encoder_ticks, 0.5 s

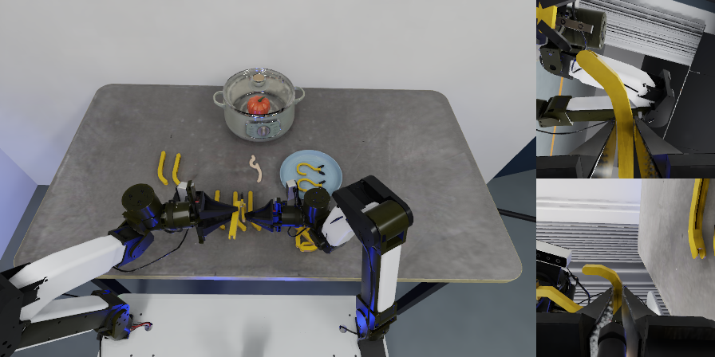R joints 27 110 28 78 -60 86, 246 -3 107, 2 100 -5, -1 -5 -100, 6. L joints -32 65 25 43 54 -107, 182 23 245, 6 -100 2, 27 4 96, 12. Camera -151 -42 852, 57 -1 -82, 0 -100 2
2359,3297,2367,2932,1368,3029,6,1681,2792,2329,2542,2662,835,12

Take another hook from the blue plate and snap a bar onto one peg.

2359,3296,2366,2932,1370,3029,0,1683,2808,2333,2534,2675,847,0
